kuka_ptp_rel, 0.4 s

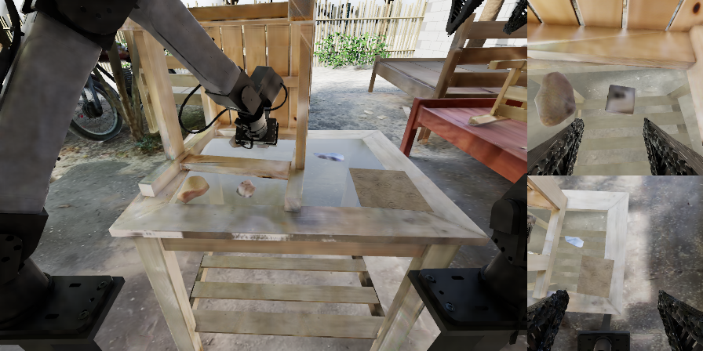R joints -14 77 99 -85 -6 -12, 273 -355 309, 45 1 -89, -1 -100 -1, 94. L joints -40 127 82 -3 -25 -23, 464 13 34, 74 -7 -67, -12 -99 -3, 64. Camera -172 2 304, 85 0 -52, -1 -100 -1

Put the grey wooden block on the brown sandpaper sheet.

L: PTP_REL {A1 0.00, A2 -0.07, A3 -0.26, A4 0.42, A5 0.08, A6 0.15}
L: GRIP(64.3)
